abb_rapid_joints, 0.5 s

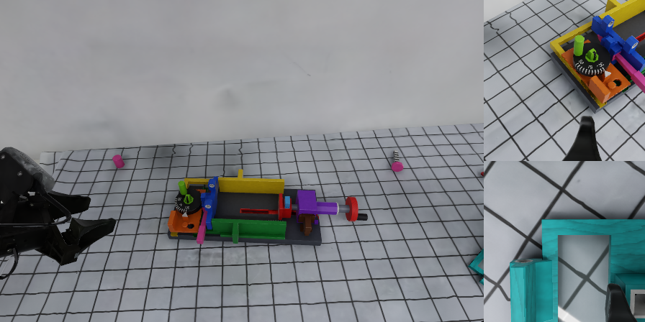R joints -40 103 -51 26 41 -98, 268 -459 29, 22 15 -96, 59 -81 1, 28. L joints 34 66 -39 -60 62 99, 275 273 206, 60 -50 -63, -63 -77 0, 59. Camera 24 39 577, 69 2 -72, -1 -100 -4
T_ROB_R: MoveAbsJ [-40.1,103.1,-51.5,25.6,41.3,-98.0], vmax, fine, tool0;
T_ROB_R: g_MoveTo 28.2;
T_ROB_L: MoveAbsJ [34.3,66.2,-38.6,-59.5,62.1,99.5], vmax, fine, tool0;
T_ROB_L: g_MoveTo 59.4;

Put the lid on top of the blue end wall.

T_ROB_R: MoveAbsJ [-39.9,99.8,-53.4,23.1,46.9,-94.3], vmax, fine, tool0;
T_ROB_R: g_MoveTo 0.0;
T_ROB_L: g_MoveTo 60.5;
